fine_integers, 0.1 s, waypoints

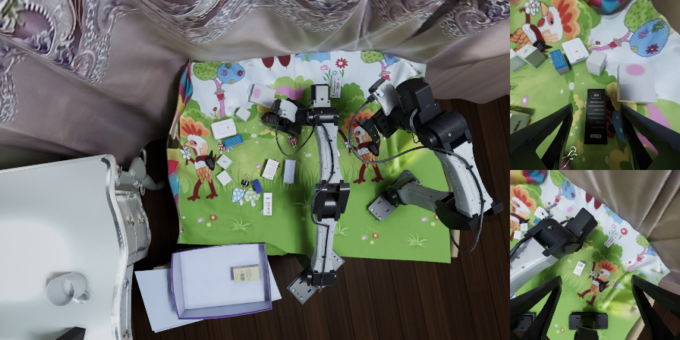R 276 -239 327, 50 -1 -86, -1 -100 0, 98. L 479 -90 69, 62 44 -65, 56 -83 -3, 67. Camera 335 159 1288, 6 -6 -100, -70 -71 0
27632,-23865,32655,30279,-211,8166,9820,47929,-8952,6938,-25174,-7584,-11508,6749

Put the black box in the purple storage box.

27635,-23861,32664,30279,-208,8173,9820,47939,-9023,6998,-25270,-7698,-11563,6618
